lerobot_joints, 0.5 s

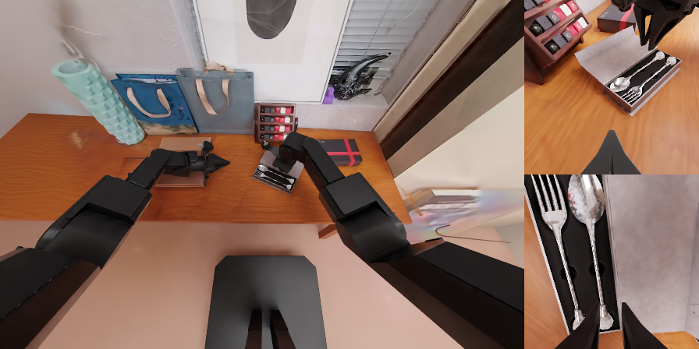R joints -30 1 25 -61 -6 36 79, 584 -61 74, 11 4 -99, 84 -54 7, 17. L joints 29 -27 -27 52 0 -62 16, 584 162 110, 31 -86 -40, -94 -33 -1, 0. Torso joints 15. Base. Camera 219 27 649, 50 0 -86, 0 -100 1
{"right_j1.pos": -29.6, "right_j2.pos": 1.3, "right_j3.pos": 25.0, "right_j4.pos": -60.9, "right_j5.pos": -6.2, "right_j6.pos": 36.0, "right_j7.pos": 78.7, "right_grip.pos": 17, "left_j1.pos": 28.8, "left_j2.pos": -26.6, "left_j3.pos": -27.4, "left_j4.pos": 51.8, "left_j5.pos": 0.2, "left_j6.pos": -62.2, "left_j7.pos": 15.9, "left_grip.pos": 0, "t1.pos": 15.1, "forward.pos": 0.0, "left.pos": 0.0, "turn_left.pos": 0.0}

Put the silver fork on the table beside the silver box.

{"right_j1.pos": -33.6, "right_j2.pos": -0.5, "right_j3.pos": 30.2, "right_j4.pos": -54.2, "right_j5.pos": -9.9, "right_j6.pos": 37.5, "right_j7.pos": 79.6, "right_grip.pos": 18, "left_j1.pos": 33.8, "left_j2.pos": -26.6, "left_j3.pos": -34.1, "left_j4.pos": 46.5, "left_j5.pos": -6.5, "left_j6.pos": -64.1, "left_j7.pos": 26.8, "left_grip.pos": 0, "t1.pos": 15.1, "forward.pos": -0.2, "left.pos": 0.0, "turn_left.pos": 0.0}
